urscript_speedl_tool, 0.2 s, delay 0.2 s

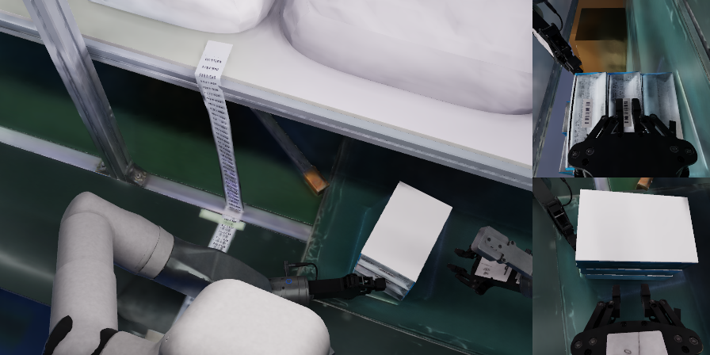R 344 1125 370, -59 67 45, 48 -15 86, 23. L 212 1216 354, 100 0 8, 0 100 -1, 10. Camera 1279, 0 90 43, 100 0 0

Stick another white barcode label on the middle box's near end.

speedl(in_tool([0.000, 0.000, 0.000, 0.00, 0.00, 0.00]), a=5) # right
rq_move(167) # right
speedl(in_tool([-0.002, 0.001, 0.001, 0.00, 0.00, 0.00]), a=5) # left
rq_move(255) # left
